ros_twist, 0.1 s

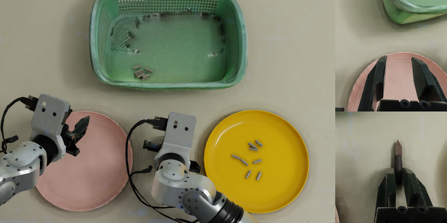R 309 -4 12, 64 3 -77, -7 -99 -10, 11. L 315 176 84, 74 -28 -62, -29 -95 9, 33. Camera 81 -18 927, 30 3 -95, 11 -99 0

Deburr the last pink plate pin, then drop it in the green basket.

right_twist: {linear: {x: 0.003, y: 0.007, z: 0.002}, angular: {x: 0.00, y: 0.00, z: 0.00}}
right_gripper: {position: 0.000}
left_twist: {linear: {x: 0.000, y: 0.000, z: 0.000}, angular: {x: 0.00, y: 0.02, z: 0.00}}
left_gripper: {position: 0.034}
